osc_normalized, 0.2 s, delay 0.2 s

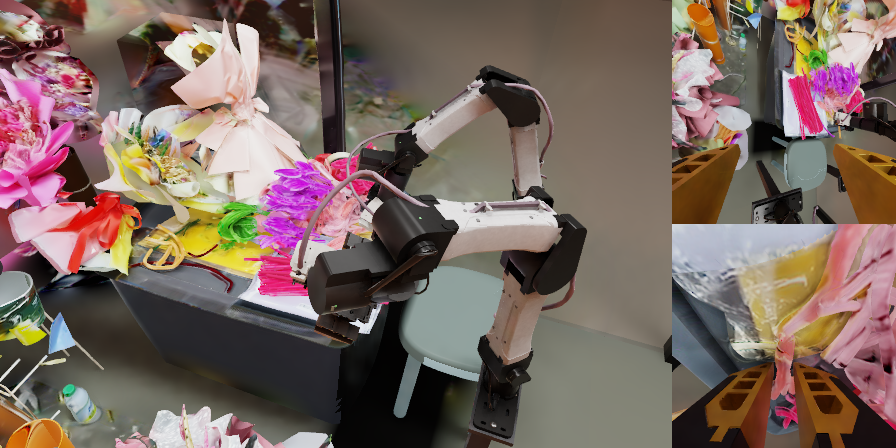R 358 -134 20, 23 -3 -97, 96 -14 23, 18. L 288 351 320, 56 -35 -75, 1 -90 43, 94. Camera 99 824 931, 27 -68 -68, -93 -36 -1

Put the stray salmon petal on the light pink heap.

[-0.060, -0.038, 0.084, -0.016, 0.033, 0.014, 1.00, 0.000, 0.000, 0.000, 0.000, 0.000, 0.000, -1.00]
